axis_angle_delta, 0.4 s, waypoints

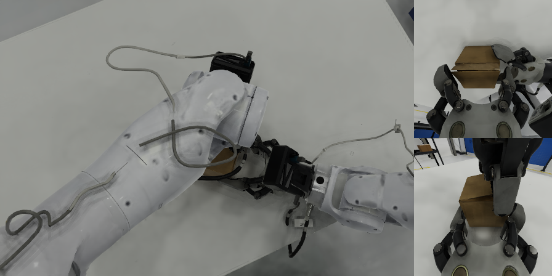R 370 -81 45, 70 71 -9, 71 -70 -1, 91. L 404 -74 80, 6 -9 -99, -68 -74 2, 99. Camera 222 36 908, 22 -11 -97, -44 -90 0

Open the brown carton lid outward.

right rotation: -0.38 0.92 -0.02 0.1; gripper: 8.5
left position: -0.1 0.0 -0.1; gripper: 7.8
